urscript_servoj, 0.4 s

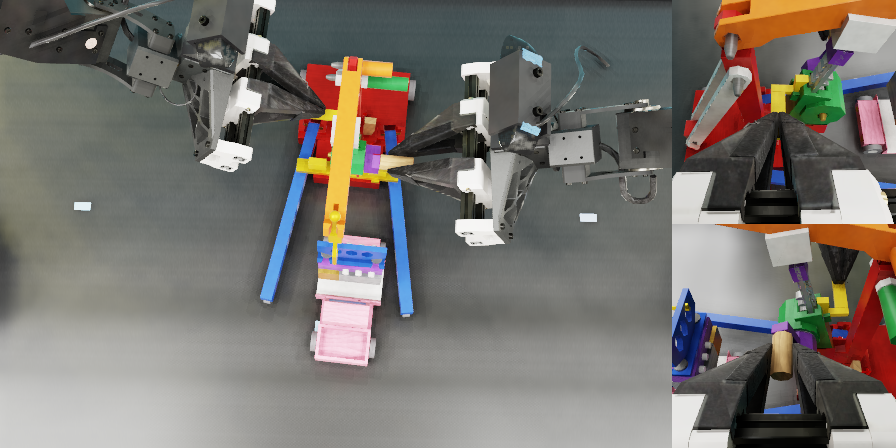R joints -16 -4 53 -38 -28 26, 95 -52 132, 4 91 -42, 100 -5 0, 13. L joints 33 6 39 76 -34 -51, 145 28 132, -7 -86 -50, -100 9 0, 0. Camera -149 -10 780, 27 2 -96, 3 -100 -1
servoj([-0.2829, -0.0647, 0.9245, -0.6663, -0.4861, 0.4590]) # right
rq_move(197) # right
servoj([0.5735, 0.1130, 0.6861, 1.3243, -0.5865, -0.8861]) # left
rq_move(255) # left

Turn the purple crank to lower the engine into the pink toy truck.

servoj([-0.3510, -0.0476, 0.9050, -0.7163, -0.5062, 0.4900]) # right
rq_move(222) # right
